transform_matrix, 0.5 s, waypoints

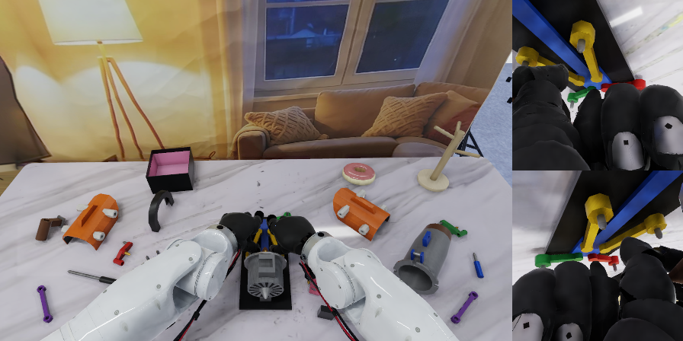R 497 -49 58, 11 49 -87, -99 10 -7, 30, tips -58 -110 191, -46 -149 201, -50 -116 104, -25 -109 113, -14 -106 108. L 498 2 64, 13 -49 -86, 99 13 7, 29, tips -23 118 209, -9 145 208, -23 116 122, -2 109 119, 11 106 111. Camera 88 -19 703, 71 2 -70, 1 -100 -2
right matrix: -0.054 -0.993 0.106 0.497 -0.867 0.100 0.488 -0.049 -0.495 -0.066 -0.866 0.058; gripper: 0.030; thumb: -0.058 -0.110 0.191; index: -0.046 -0.149 0.201; middle: -0.050 -0.116 0.104; ring: -0.025 -0.109 0.113; little: -0.014 -0.106 0.108
left matrix: -0.080 0.989 0.128 0.498 0.859 0.133 -0.494 0.002 -0.505 0.070 -0.860 0.064; gripper: 0.029; thumb: -0.023 0.118 0.209; index: -0.009 0.145 0.208; middle: -0.023 0.116 0.122; ring: -0.002 0.109 0.119; little: 0.011 0.106 0.111

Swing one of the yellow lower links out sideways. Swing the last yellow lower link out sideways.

right matrix: -0.038 -0.994 0.102 0.497 -0.866 0.084 0.492 -0.057 -0.498 -0.070 -0.864 0.036; gripper: 0.029
left matrix: -0.064 0.991 0.122 0.498 0.862 0.117 -0.494 0.010 -0.504 0.073 -0.861 0.042
